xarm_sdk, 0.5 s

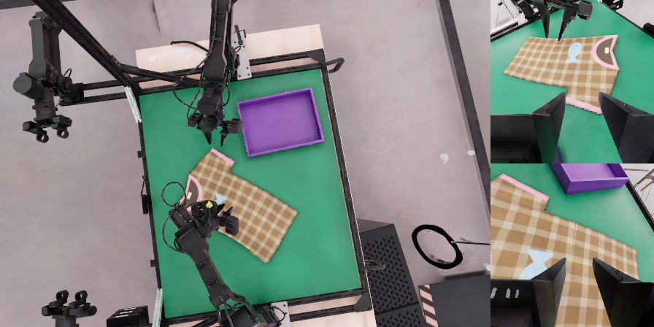R -77 -63 90, 57 40 -71, 81 -44 40, 31. L -78 164 140, -13 -75 -65, -91 34 -21, 41. Camera 5 -56 1214, 0 12 -99, 99 -15 -1
right.set_servo_cartesian([-77.3, -63.5, 89.7, 150.9, -35.2, 79.2])
right.set_gripper_position(339)
left.set_servo_cartesian([-77.7, 164.2, 139.9, -161.7, -47.2, -124.3])
left.set_gripper_position(438)

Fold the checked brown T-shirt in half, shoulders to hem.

right.set_servo_cartesian([-50.2, -75.6, 84.8, 155.3, -32.9, 74.3])
right.set_gripper_position(389)
left.set_servo_cartesian([-89.3, 154.9, 129.8, -163.3, -40.9, -125.6])
left.set_gripper_position(428)
